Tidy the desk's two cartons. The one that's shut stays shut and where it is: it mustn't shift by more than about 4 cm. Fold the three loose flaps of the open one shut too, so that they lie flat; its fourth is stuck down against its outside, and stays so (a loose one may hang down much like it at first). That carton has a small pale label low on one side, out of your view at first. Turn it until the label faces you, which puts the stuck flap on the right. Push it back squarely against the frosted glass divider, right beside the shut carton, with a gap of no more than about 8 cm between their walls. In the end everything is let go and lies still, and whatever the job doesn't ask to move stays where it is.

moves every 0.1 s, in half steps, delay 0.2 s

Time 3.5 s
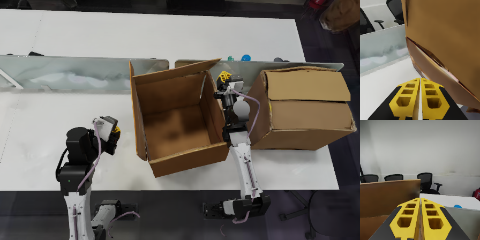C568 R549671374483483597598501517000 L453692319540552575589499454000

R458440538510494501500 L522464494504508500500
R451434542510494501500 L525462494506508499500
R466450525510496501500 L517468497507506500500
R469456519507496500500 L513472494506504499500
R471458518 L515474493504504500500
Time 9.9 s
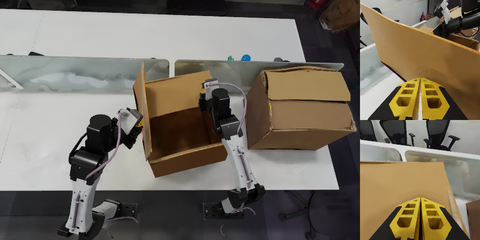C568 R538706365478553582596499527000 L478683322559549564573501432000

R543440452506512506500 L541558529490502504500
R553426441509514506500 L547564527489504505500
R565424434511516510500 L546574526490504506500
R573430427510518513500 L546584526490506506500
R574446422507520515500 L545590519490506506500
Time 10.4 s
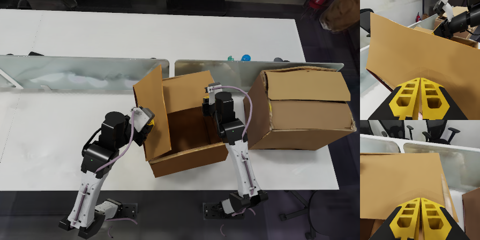C568 R544701356481556581597500523000 L488689325563549560569500427000

R570474419501518516500 L537596515488504507500
R565500422496516517500 L531602509489502509500
R561514427494514520500 L520590502491502508500
R552516428493512523500 L510574494493500507500
R549518423494512525500 L498522485499498503500
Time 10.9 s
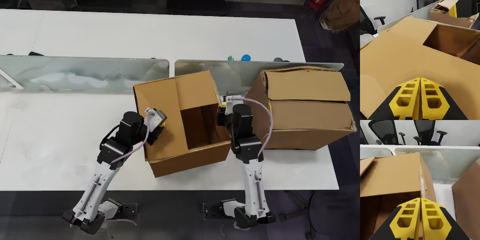C568 R558698343488555583599506511000 L496704328565553554565498424000

R545522421493510528500 L494502478498500504500
R529514440496506524500 L492500484
R525518442497506525500 L483478480500498500500
R529530437496506528500 L476454473503496498500
R535534431495508529500 L471438468508496498500
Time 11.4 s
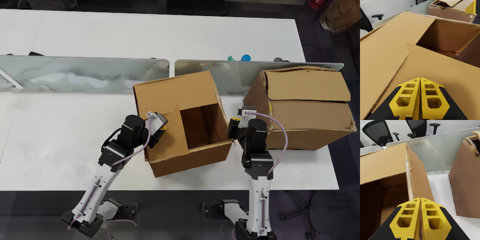C568 R567701332488557581599516503000 L495705325565554553565498424000

R529534428497508533500 L463442466511496495500
R521540428498506534500 L456462466508496498500
R519548427497506537500 L451482467
R506534445498502532500 L465492477
R497540450499500533500 L464504475503500501500
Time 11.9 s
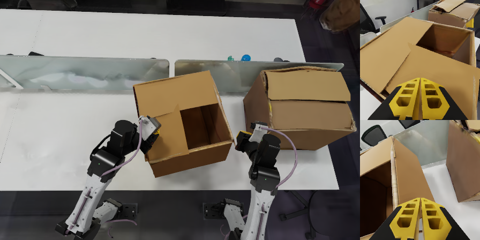C568 R577710319488558580595532492000 L488696317564552556567498426000

R496552448499500536500 L457520468502498503500
R499566442496502540500 L449534459
R490544457500498531500 L463534471497500507500
R482546467503494528500 L467546473496502505500
R480556468504494530500 L467566473496502505500
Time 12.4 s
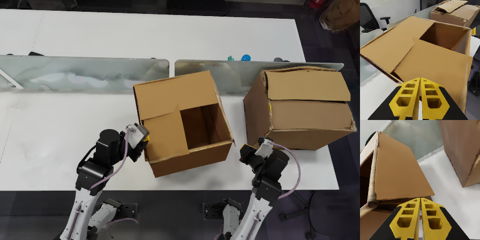C568 R581721310482559578586549483000 L479696310563550559569499428000

R483572466504498533500 L458578467496500505500
R483550476507496526500 L470554474
R478546488510494524500 L480560479
R478550495514494522500 L485578483498504504500
R475560494511496526500 L485594483493502504500
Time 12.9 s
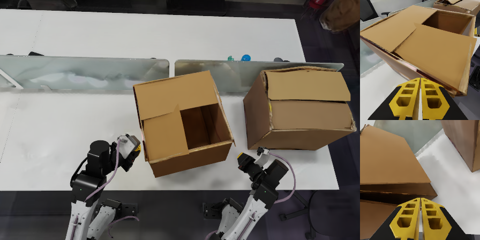C568 R580735305473556578576563482000 L472706304562551560570498429000

R477550493509498525500 L487578487
R478536499509500523500 L492566491
R482524504510500520500 L494560494
R482520504507500519500 L495556496
R482518504506500517500 L496550498
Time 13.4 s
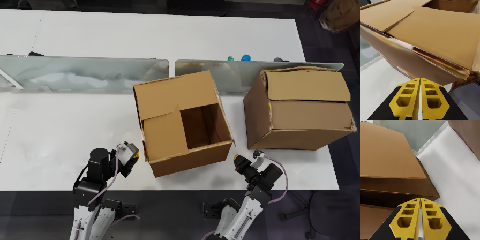C568 R579744306469550581571569485000 L470717301561552559570498429000

R480516503505498516500 L497544499
R478514499505496516500 L497540499
R480512498505496516500 L496540500
R481512500506496513500 L496540500
R479512501506496513500 L496540500
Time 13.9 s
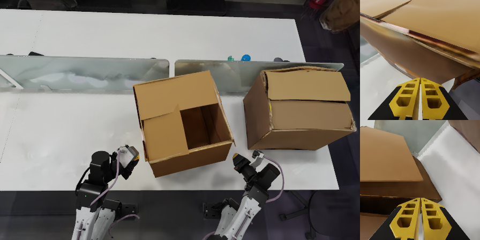C568 R578747308467546582567573485000 L469722300562553559570497429000

R480510498505496511500 L498534501
R481506495502496511500 L498528501
R484502493502496508500 L499524503
R484502493504496507500 L498524501
R486502492504496507500 L498524501
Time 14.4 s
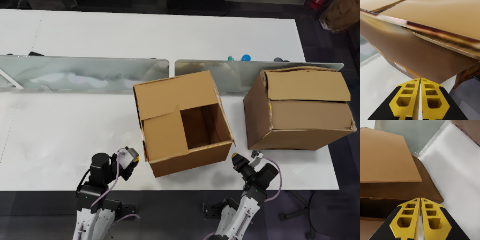C568 R577748309466545583565575486000 L469724299562552559570498429000

R486502492504496507500 L499524503
R486502492504496507500 L499524503
R487502494504496507500 L499522503
R487502494503496505500 L499524503
R487502494503496505500 L499524503
R487502494503498505500 L499524503
R487502494503498505500 L499524503
R487502494503496505500 L499524503
R489504493501496506500 L498518501
R490504495503496505500 L498514501
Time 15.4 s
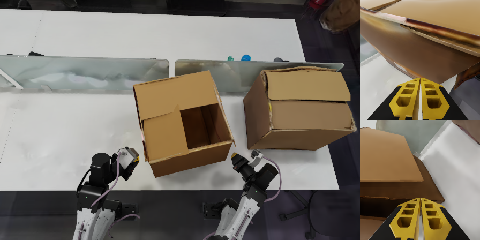C568 R577748309466544583565575487000 L469725299562552559570498429000

R490504495503496505500 L498514501
R490504495503496505500 L498514501
R490504495503496505500 L498514501
R489504493503496505500 L498514501
R489504493503496505500 L498512501
R490506495503496505500 L498508501
R490504495503496505500 L501504502
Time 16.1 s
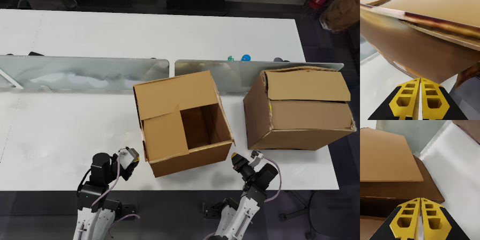C568 R577748309466544583565575487000 L469727299561553558570498428000

R489504493501496506500
R490504495503496505500
R490504495503496505500
R490504495503496505500
R484508505507496507500 L499518498
R478510518511496510500 L498532497
R471512532512496516500 L499548494
R470510539513498520500 L499552494499500498500
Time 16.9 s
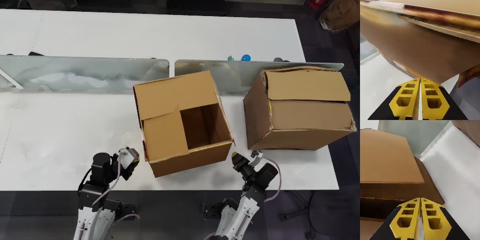C568 R576747312465538585567574494000 L469731299561553558570498428000

R481510545514504522500 L500554493
R490512544512508523500 L500550493
R501512537513516520500 L501546494
R512512530515520517500 L502544496
R527504521518526510500 L501538497
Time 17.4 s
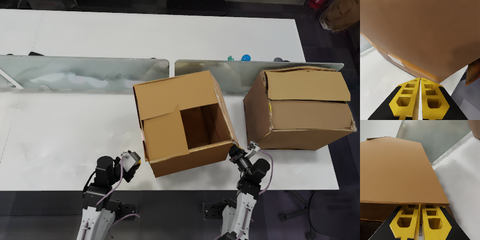C568 R573743323463518591564576510000 L469742299561553558570498428000

R538500516520528506500 L501532497499496498500
R546482514525528499500 L501516497502496499500
R549468515526528493500 L499506498503496498500
R546454514527524486500 L498498501
R545444512528522480500
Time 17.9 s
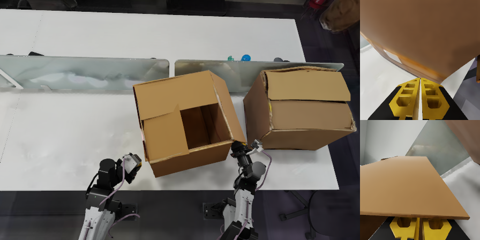C568 R579737328476500597568571517000 L469747299562552559570499428000

R541432510530516472500 L498500501501496497500
R539414509534512463500
R535404504534508456500
R526402500532500452500 L498500501500496500500
R514400496531492451500
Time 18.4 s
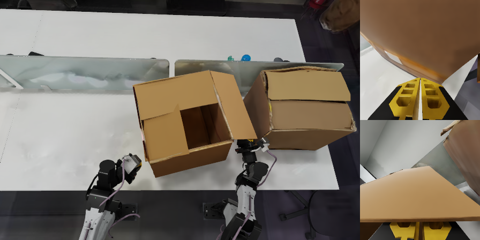C568 R587724332483484597581553523000 L469747299562550560570500428000

R503400493531486451500
R491400489527480453500
R482402485525476456500
R479426485518480465500
R470430486516476469500
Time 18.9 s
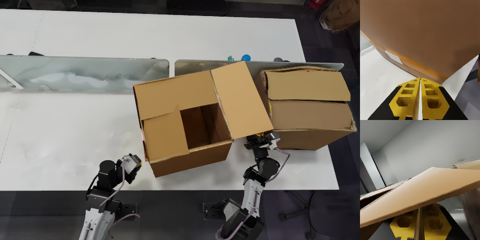C568 R588705333469472591589524538000 L469747299561550561571500429000

R463428485515474467500
R467434485514476473500
R453438482508474474500
R441444485500468477500
R445448482500472477500
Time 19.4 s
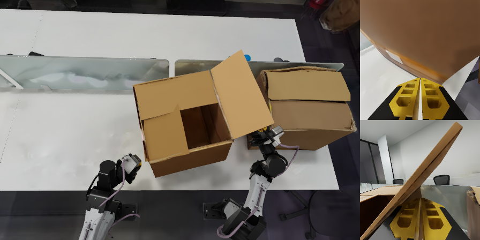C568 R583694332454472584586509551000 L469747299561551561571500430000

R430450478499470475500
R424458476493468476500
R417458469496470474500
R418454462501472471500
R424462460505478471500
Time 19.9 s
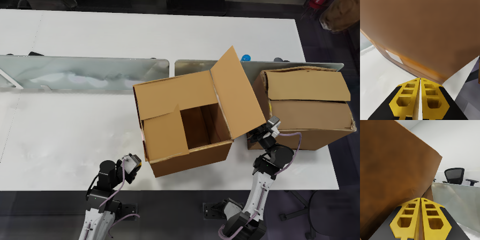C568 R572688333436488576574514566000 L469747299561551561571500430000

R430466463508482471500
R435472467508484471500
R437476471508488471500
R440480471509490469500
R444490478506494468500
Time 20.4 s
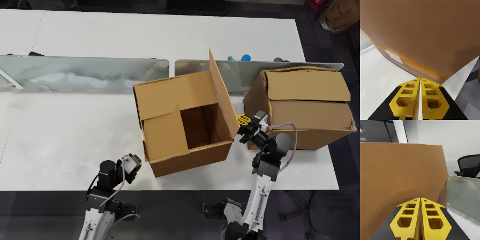C568 R558688329426504567566517573000 L469747299561551561571500430000

R447504483503496463500
R447518490498498459500
R454540498495498454500
R461552501494498452500
R474564507496498455500
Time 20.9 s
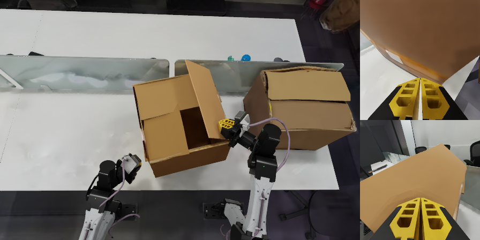C568 R546693325424525560564515575000 L469747299561551561571500430000

R480570510496500460500
R494546509499502472500
R499544506496502479500
R499548506494500483500
R498524508494502487500
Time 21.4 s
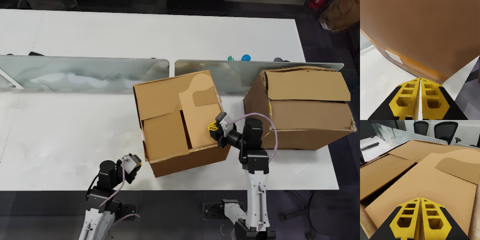C568 R540705326431545556565505576000 L469747299561551561571500430000

R502500511496504490500
R514472519496508493500
R526446526501512494500
R531428528508514498500
R543442539509516499500
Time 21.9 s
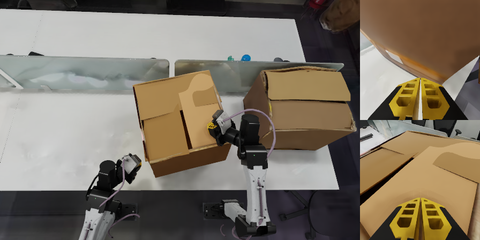C568 R541702330436552556567504574000 L469747299561551561571500430000

R558468551504518500500
R567492562497520499500
R551498544497516499500
R549504541499514498500
R551508541500514500500
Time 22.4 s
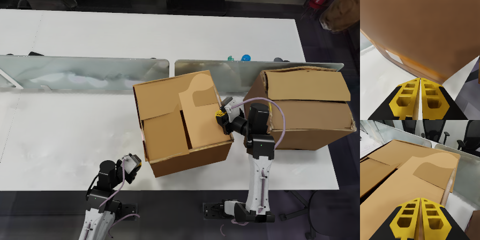C568 R550699341442553562574503567000 L469747299561551561571500430000

R563518553500516500500
R550516542501512502500
R545524535503510501500
R543532532504510502500
R550556535500510504500
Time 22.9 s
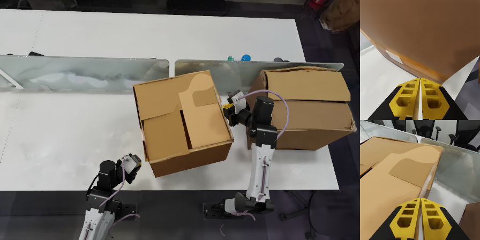C568 R558702350448554566579503561000 L469747299561551561571500430000

R540556523494508506500
R533568515494504506500
R525574510498502508500
R525586506496500509500
R516560495496498509500
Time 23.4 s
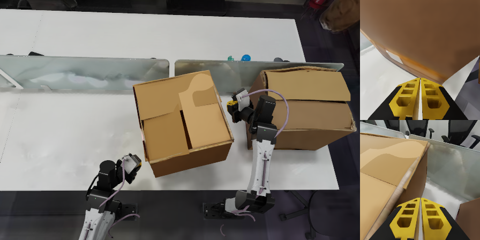C568 R566716358452553570583502556000 L469747299561551561571500430000

R505554490499494510500
R500562488502490511500
R497576483498490513500
R497558480497490511500
R495546480499488510500
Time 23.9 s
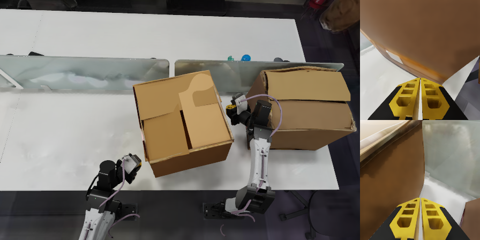C568 R567730359449552568582505557000 L469747299561551561571500430000

R496540482499488510500
R496544482497488511500
R497540483497490511500
R498536485499492510500
R499530484499492510500
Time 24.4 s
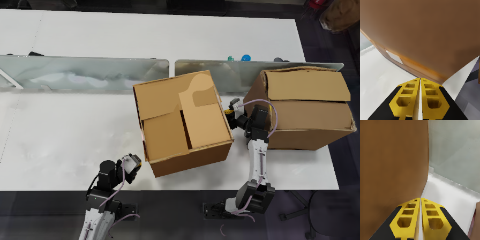C568 R566739357444552565579509561000 L469747299561551561571500430000

R501526486498492508500
R502526487498494508500
R500526488498494508500
R501526486498494508500
R501522486498494508500
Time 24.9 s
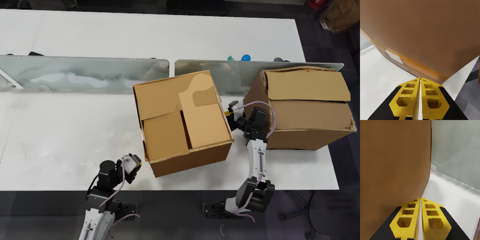C568 R566743357442551563577510563000 L469747299561551561571500430000

R502516487498496508500
R503510489500496507500
R503508489500496507500
R503508489500498507500
R503508489500498507500
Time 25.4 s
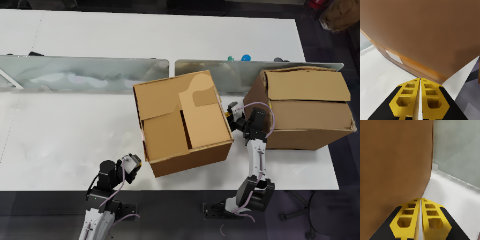C568 R566744356441551562576511564000 L469747299561551561571500430000

R503508489500498507500
R503508489498498508500
R502506487498498508500
R502506487497498507500
R503506489497498507500
R503506489497498507500
R503506489500498507500
R503506489500498507500
R503506489499498506500
R503506489497498507500
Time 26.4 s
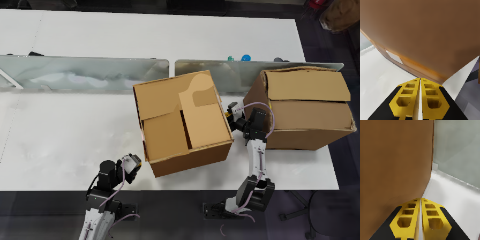C568 R566744357440551562576510564000 L469747299561551561571500430000

R503506489497498507500
R503506489497498507500
R503506489500498507500
R503504489500498507500
R503504489500498507500
R503506489499498506500
R503506489499498506500
R503506489500498507500
R503506489500498507500
R503506489497498507500
R502506487497498507500
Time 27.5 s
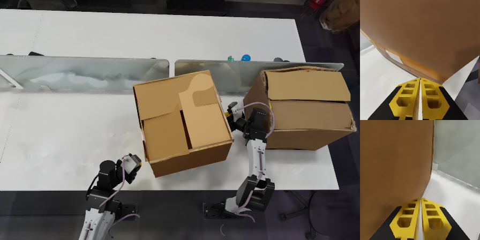C568 R566744357440551562576510564000 L469747299561551561571500430000

R503506489497498507500
R503504489500498507500
R503504489500498507500
R484506482494492513500 L514498503501504497500
R466506476488486519500 L527498509499506494500
R444504474482478528500 L546504509495508491500
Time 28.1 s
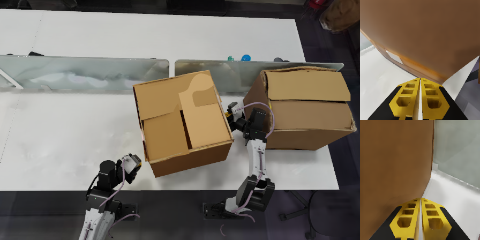C568 R566744356440551562576511564000 L469746299561549561570501429000

R430498478479472534500 L556512508488508488500
R429484504481470542500 L554516492486506490500
R440472528482472547500 L548516480486502492500
R444470542479474550500 L553516472487504494500
R431468540477472554500 L563514468488508496500
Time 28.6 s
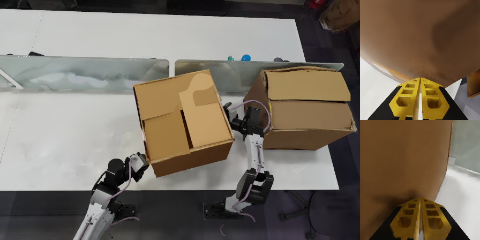C568 R558749358425549544564536568000 L482745298571545554563496422000

R424464540477470559500 L567510471489508497500
R418460539478468563500 L569510474491508501500
R411458538478468560500 L574508483494504501500
R405458537480470555500 L577504492497502502500
R421458516485476544500 L551500503
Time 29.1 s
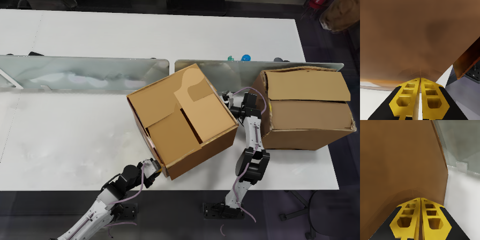C568 R552750371412536532548556567000 L496747290577546544553492416000

R454442509488484533500 L521490515501488502500
R487428513491492524500 L503480524507484500500
R511416526500498519500 L501476525510484501500
R516430523504500514500 L501476525507486500500
R526434512502508508500 L500476523507486500500
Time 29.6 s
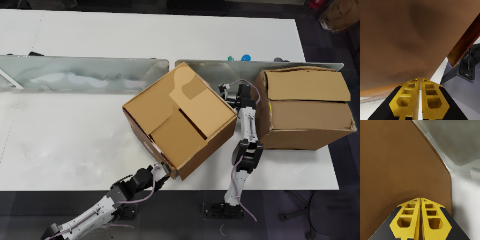C568 R547743378407527526537566565000 L503750287577549541551492414000

R533432503499514503500 L500474523509486499500
R542414500499518498500 L500474523510486501500
R542410495502518496500 L499474522509486499500
R539386488510520494500 L499474522509486499500
R536380478512522493500 L499474522507486500500
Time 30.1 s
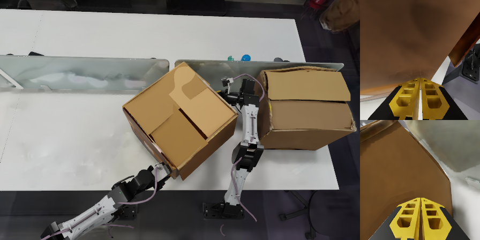C568 R551734381409528532542567561000 L503750288575550544553495416000

R537366472514524492500 L499476522507486500500
R533386470510520494500 L499474522507488500500
R533396466507520493500 L496474521507488500500
R531402462506522494500 L496474521507488500500
R531388455509526492500 L495474519508488502500
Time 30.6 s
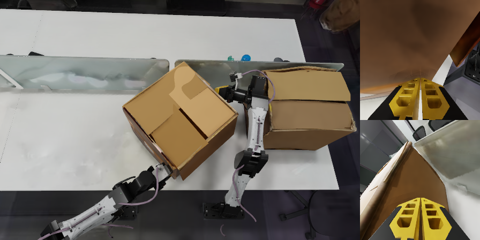C568 R554720378415532542552561560000 L503750288573550546555496416000

R525394456510522494500 L497474518507488500500
R527400448510522494500 L504474518507490500500
R529414447506524494500 L510474520507490500500
R534418444504526495500 L515472521507490500500
R535422439504526495500 L541472531507492500500
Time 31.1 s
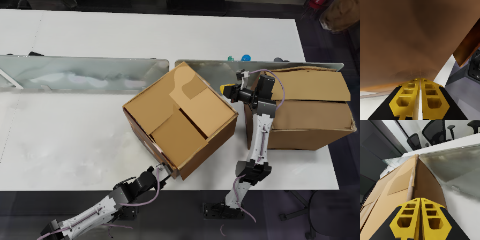C568 R558703372424534555564553555000 L503751289570552549557500418000

R534430437504526495500 L563470541508492498500
R528452450502520496500 L555466539507492496500
R529462452501520497500 L555476536505490497500
R534470448499520498500 L565472537507490496500
R531474455499518498500 L556474534507492496500
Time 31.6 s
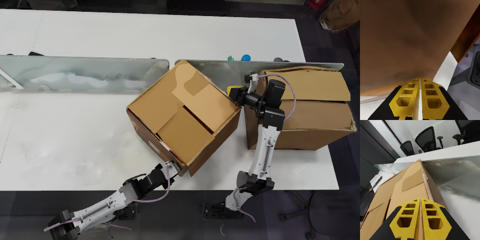C568 R562693364433536565573549548000 L514751292570552548556501417000

R535464443502520496500 L559474532507492496500
R540462431502520496500 L568472531506492494500
R536468440503518498500 L559472532506490494500
R537468437505518497500 L561472535507488493500
R539474434502520496500 L570472537507488493500
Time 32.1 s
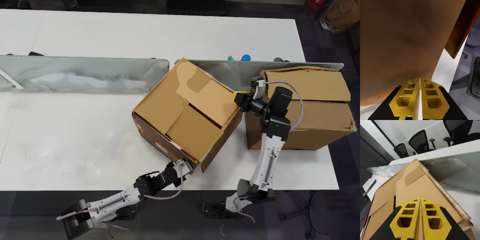C568 R568689355442538572579546540000 L527751294572552547554501416000

R535480446502518496500 L558472537507488493500
R535478439504518495500 L558472541507486493500
R538482432504518495500 L568472542509488492500
R534486441503516498500 L558474541507488493500
R534484437504516495500 L558476544507486493500
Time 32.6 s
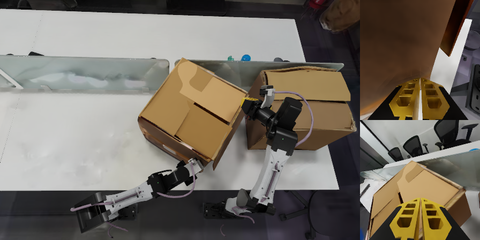C568 R574686347450539578584544532000 L539751295573550546553501415000

R535488431504518495500 L567474548509486492500
R531492443504514495500 L557476547509486492500
R530488439506516494500 L558478551509486492500
R532492433504516495500 L564476554509486492500
R528496443502514496500 L554478554509486492500
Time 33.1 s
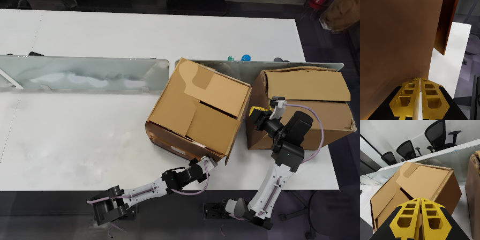C568 R581684337460538583588541524000 L552751299574547547553502415000

R526494439504514495500 L555480558509486492500
R528496436504514495500 L559482562509486492500
R521498447504512495500 L548484559507486493500
R515494448506510494500 L545486562507484493500
R515496451505508497500 L544484564509484492500
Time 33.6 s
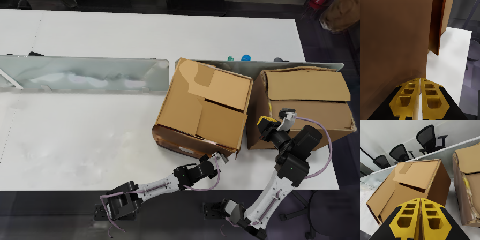C568 R589684327472539588592538512000 L565750304576543548553501415000

R517498452503510498500 L546484568509484492500
R506498464 L526486557509486495500
R499498468504502500500 L517486558507486496500
R500500469 L515486559507486496500
R500498469504502500500 L518488559509486495500
